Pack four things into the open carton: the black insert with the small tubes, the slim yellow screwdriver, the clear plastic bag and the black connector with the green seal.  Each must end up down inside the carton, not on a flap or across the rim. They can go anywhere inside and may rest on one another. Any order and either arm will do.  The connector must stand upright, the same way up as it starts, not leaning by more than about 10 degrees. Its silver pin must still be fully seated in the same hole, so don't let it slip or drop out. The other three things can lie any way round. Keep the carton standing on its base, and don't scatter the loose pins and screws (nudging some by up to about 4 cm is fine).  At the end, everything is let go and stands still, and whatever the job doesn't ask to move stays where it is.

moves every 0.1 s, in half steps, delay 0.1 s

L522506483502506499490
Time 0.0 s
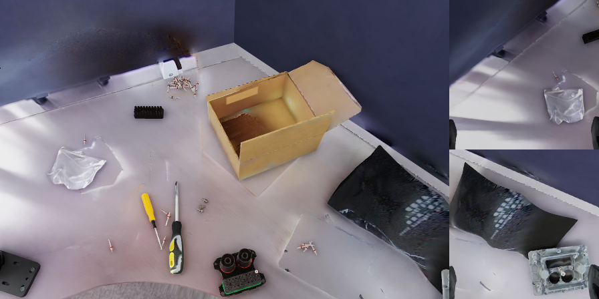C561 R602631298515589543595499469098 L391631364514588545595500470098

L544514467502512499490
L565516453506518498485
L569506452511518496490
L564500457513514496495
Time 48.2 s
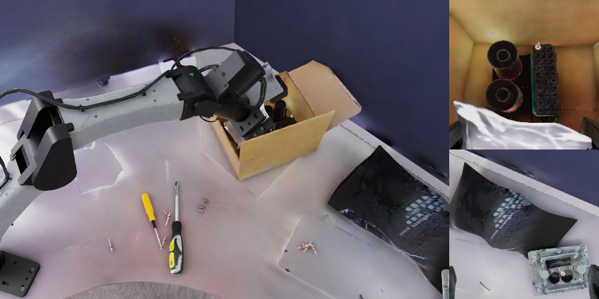C561 R602631298515589543595499469098 L520685371555578530547501412083

L487540504501496510500
L487540504501496510500
L486538502501496510500
L486538502501496510500
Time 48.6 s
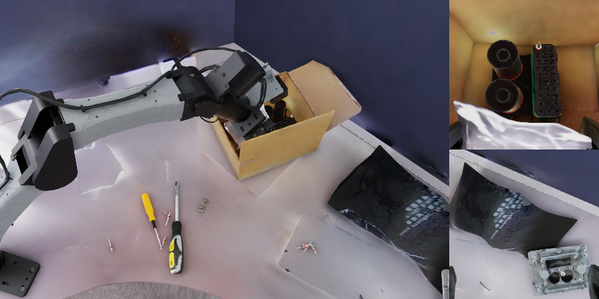C561 R602631298515589543595499469098 L520685371555578530547501412083

L486536502501496510500
L486534502501496510500
L486534502501496510500
L486534502501496510500
L486534502501496510500
L486534502501496510500
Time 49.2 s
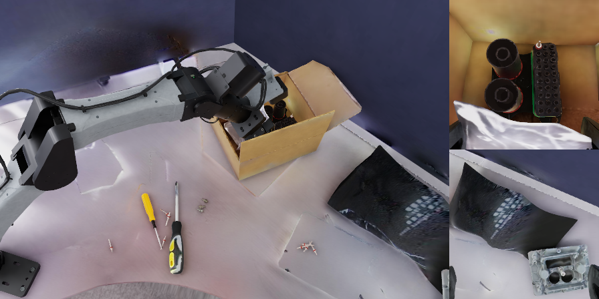C561 R602631298515589543595499469098 L520686371554579530547502412083

L488530502500496508500
L490520503500498506500
L494508502
L496504501
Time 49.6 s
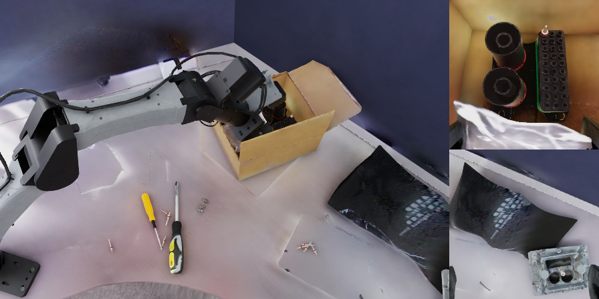C561 R602631298515589543595499469098 L519689371551580531548503412083

L497504503
L497504503
L496504501
L496504501
L496504501
L496504501
L496504501
L496504501
L496504501
L496504501
L496504501
L496504501
L496504501501500502516
L498504501501500502516
L498504501501500502509
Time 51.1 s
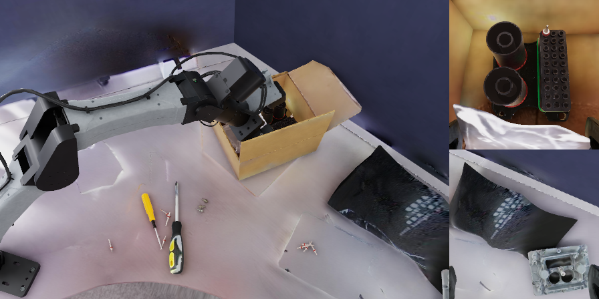C561 R602631298515589543595499469098 L519689371551580531548504412098

hold
hold
L500496500
L499496498
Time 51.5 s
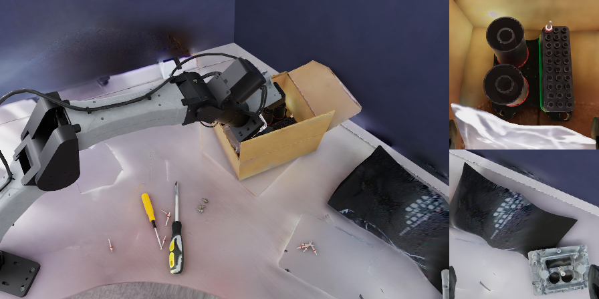C561 R602631298515589543595499469098 L518690371550581531548504412098

L499496498
L499476498
L499458498
L500434500
L504412505
L500408506499502496500
L490418507496504499500
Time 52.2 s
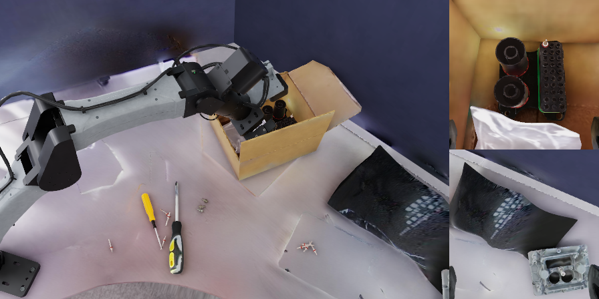C561 R602631298515589543595499469098 L520679372552579532548504413098

L475426499492502502500
L463430495490500503500
L441428487490488503500
L430420482492478502500
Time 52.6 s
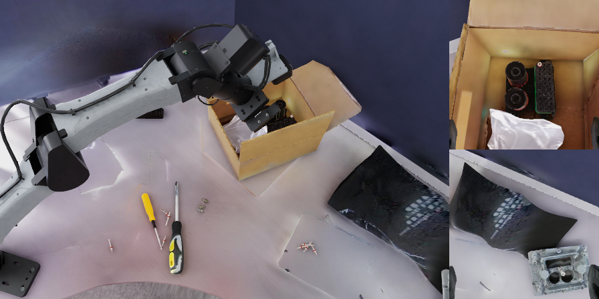C561 R602631298515589543595499469098 L519670372552579531548503413098

L418418471494464500500
L417388467500456494500
L438388477505462488500
L445402471506460486500
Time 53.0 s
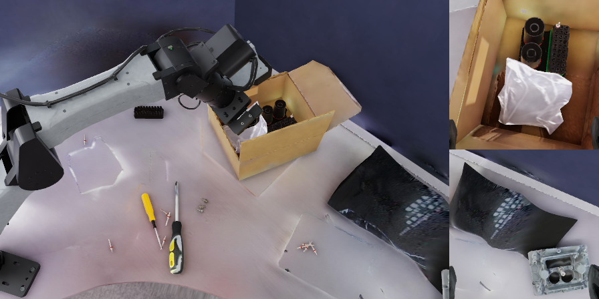C561 R602631298515589543595499469098 L506665368541584535563502422098

L436434461501456491500
L439456466501464496500
L442460468502462493500
L435466466500458494500
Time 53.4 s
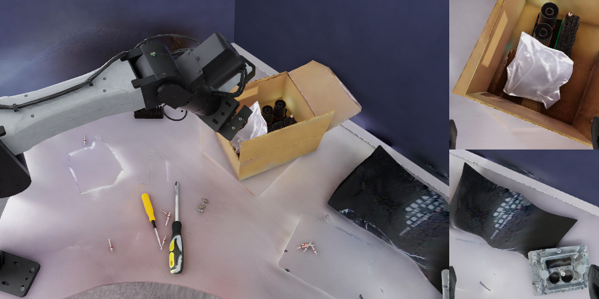C561 R602631298515589543595499469098 L498664362533585541574503433098

L438466469500462494500
L445474465501460491500
L444488461500458494500
L445494463498460494500
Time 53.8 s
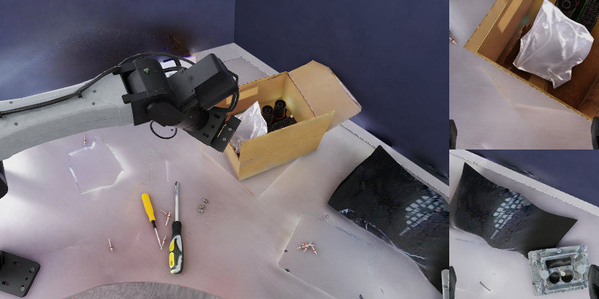C561 R602631298515589543595499469098 L489668355522587543585504448098

L451502465498460494500
L451510465498456494500
L454506466498460494500
L455510462498458494484
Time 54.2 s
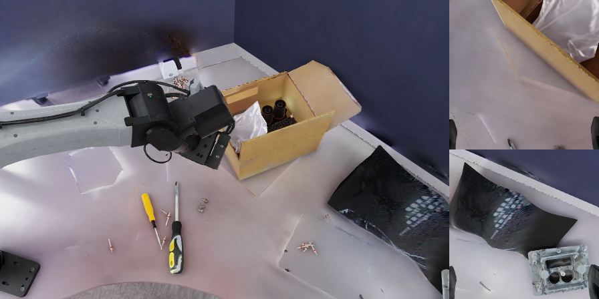C561 R602631298515589543595499469098 L484677348512589543593506463098

L452510460496454493484
L455500470498460492491
L450500465496456495482
L442502461496450495482
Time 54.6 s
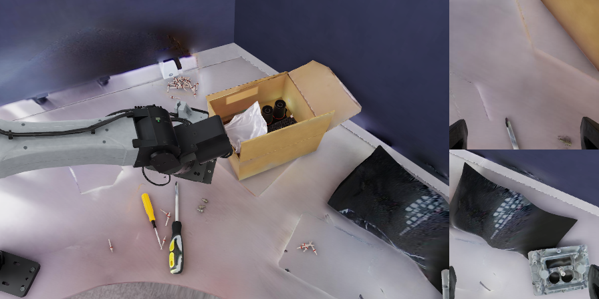C561 R602631298515589543595499469098 L479684342503591541598505481074

L451490471498460494491
L446492467496458495482
L441492466494454494483
L449486472496464495491
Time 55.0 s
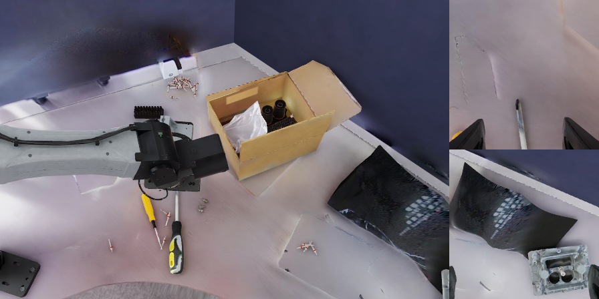C561 R602631298515589543595499469098 L473689337496592539600504501048

L448486466494464494482
L452484467492464494482
L452484467492468494491
L457482469492470494500
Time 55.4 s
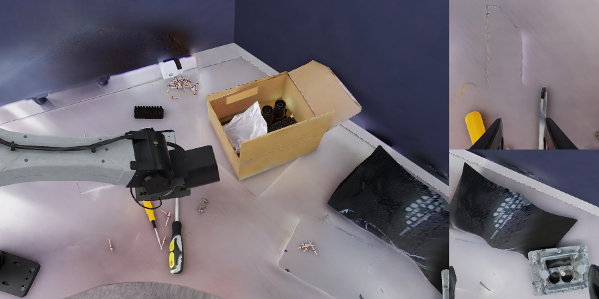C561 R602631298515589543595499469098 L467692333491593535598503517031

L457480469492474496500
L462476472494476495500
L465476475494480495500
L466476479495484497500
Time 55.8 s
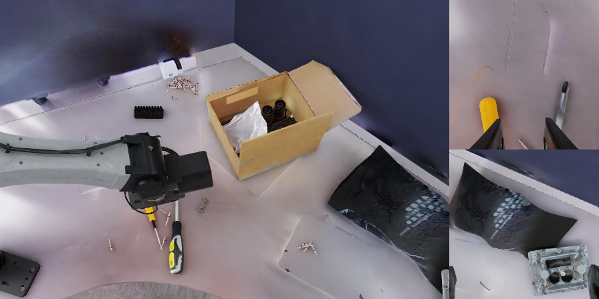C561 R602631298515589543595499469098 L463694330489594532596502528031

L467478481495486497500
L467480483495486497500
L469482482495486497500
L477478486495490497500
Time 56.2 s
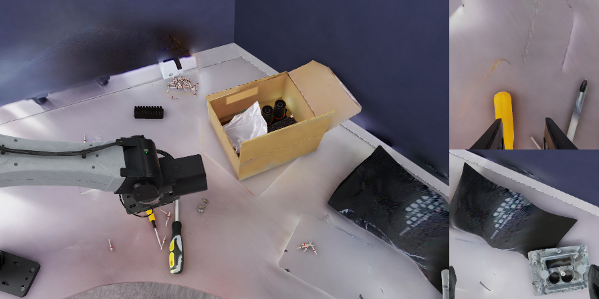C561 R602631298515589543595499469098 L460695328487595529594502534031

L482476489497492497500
L485474492
L485472492
L486472494
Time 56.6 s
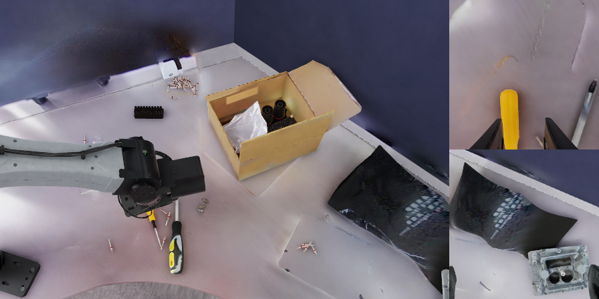C561 R602631298515589543595499469098 L460695328487595528593502536031

L486472494
L486472494
L486472494
L486472494
L486474494
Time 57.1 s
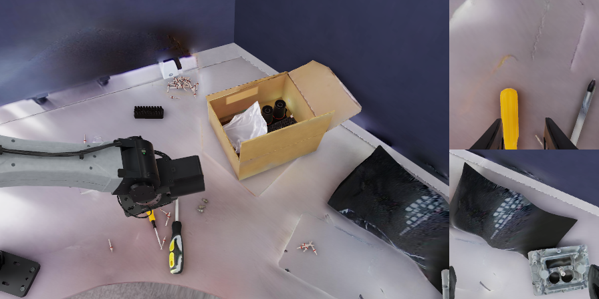C561 R602631298515589543595499469098 L460694328489595528593500537031

L486486494
L488496495
L491502497
L493502498
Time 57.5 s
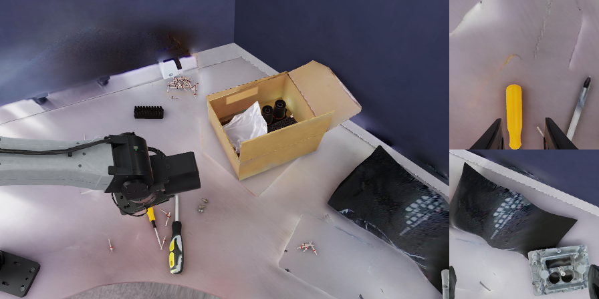C561 R602631298515589543595499469098 L459691327489595528593500537031

L493502498
L493502498
L493502498
L493502498
L493502498
L496502499
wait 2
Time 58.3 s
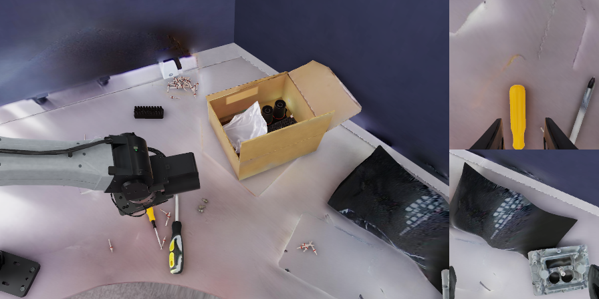C561 R602631298515589543595499469098 L458691327488595528593501537031

hold
L494520500
L489540499
L490554501
L500556506
L512548511
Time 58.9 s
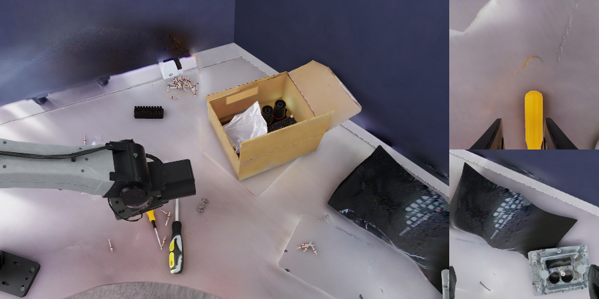C561 R602631298515589543595499469098 L455697326485595527593504537031

L514546510
L513536509
L509530508
L506524506501502502492
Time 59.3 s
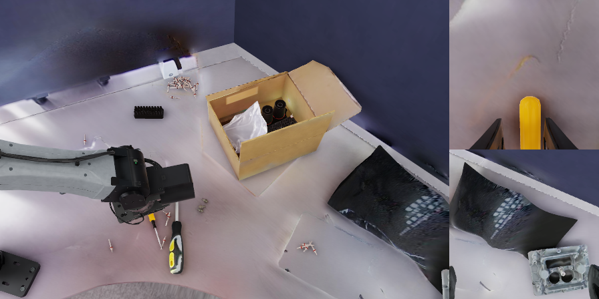C561 R602631298515589543595499469098 L456701327489595528593500537031

L504520505499502503492
L502520506499502504484
L500520506499502504486
L500520506499502504489
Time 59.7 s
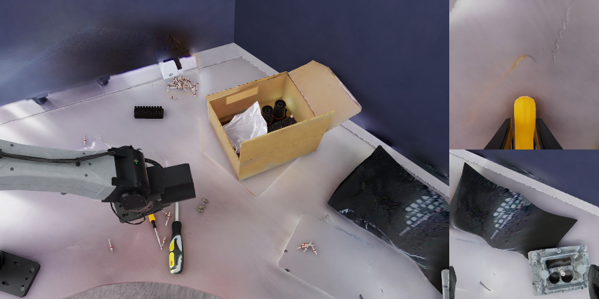C561 R602631298515589543595499469098 L457701327489595528593500537014

L500520506499502504491
L500520506499502504495
L499520504499502504495
L499520504499500504495
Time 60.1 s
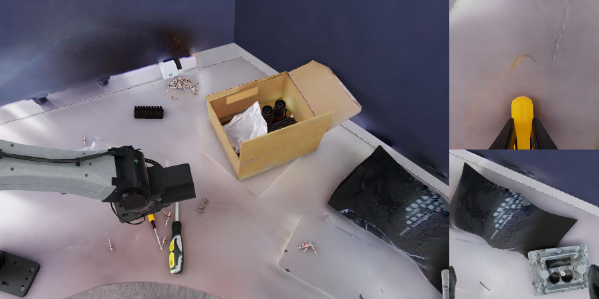C561 R602631298515589543595499469098 L457701327489595528593500536013

L499520504
L499500504
L499482504
L502450506499502504490
L504418507
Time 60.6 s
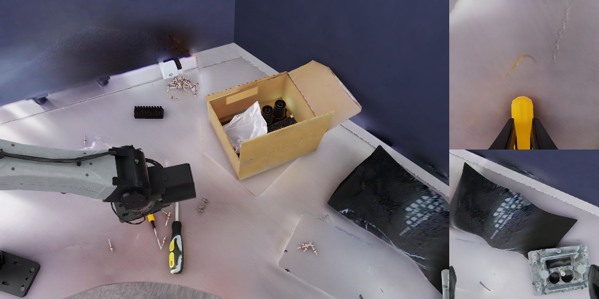C561 R602631298515589543595499469098 L456700327488595528593502536013

L522402518505518503490
L533398525509532501490
L542408533514544504490
L546418540518552505490
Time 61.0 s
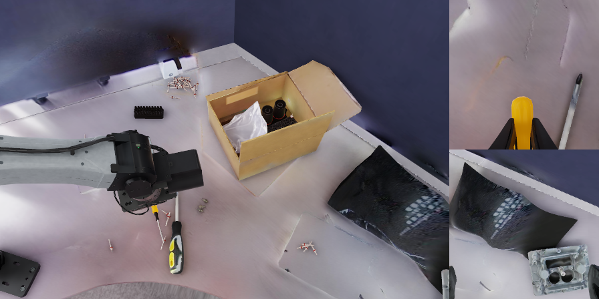C561 R602631298515589543595499469098 L463688329491595530597501525013

L549430543520556504490
L550442545520556504490
L554450546522556504490
L562454550521556502490
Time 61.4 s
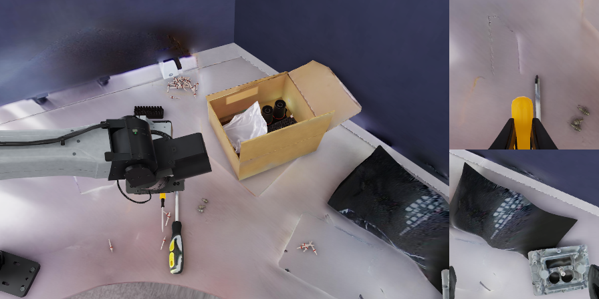C561 R602631298515589543595499469098 L469679334500593537600501499013

L568456552523558499490
L573456553524558495490
L575456552523558493490
L579456553524558488490
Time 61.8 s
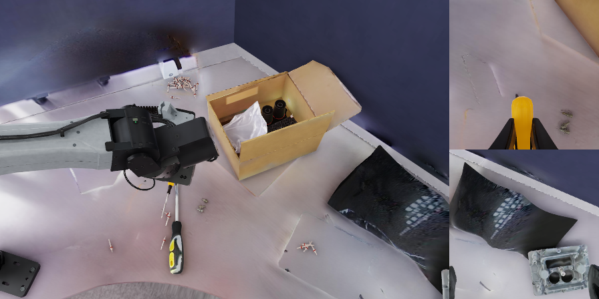C561 R602631298515589543595499469098 L476676339510590542596503471013

L585454551523558487490
L590454547520558483490
L593454544517560482490
L595454544517560480490
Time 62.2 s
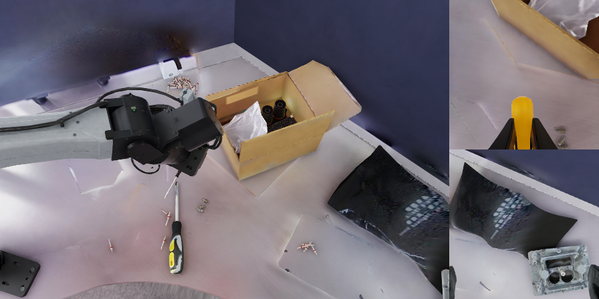C561 R602631298515589543595499469098 L485673346523587543585504447013

L597454541516560478490
L598452541518560476490
L600452538517562474490
L597450535515558472490
